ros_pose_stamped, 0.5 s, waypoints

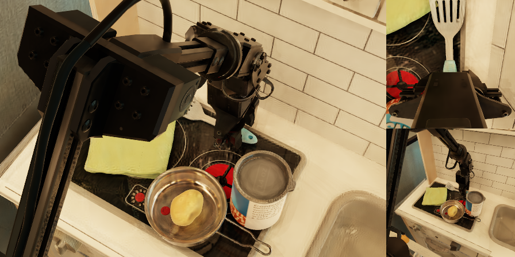R 378 -9 22, 5 0 -100, 100 1 5, 29. Camera 21 -169 651, 44 28 -85, 54 -84 0
pose: {position: {x: 0.3777, y: -0.0089, z: 0.0220}, orientation: {x: 0.704, y: 0.710, z: 0.019, w: 0.018}}
gripper: {position: 0.0291}

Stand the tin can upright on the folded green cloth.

pose: {position: {x: 0.3684, y: -0.0129, z: 0.0813}, orientation: {x: 0.705, y: 0.708, z: 0.027, w: 0.028}}
gripper: {position: 0.0235}
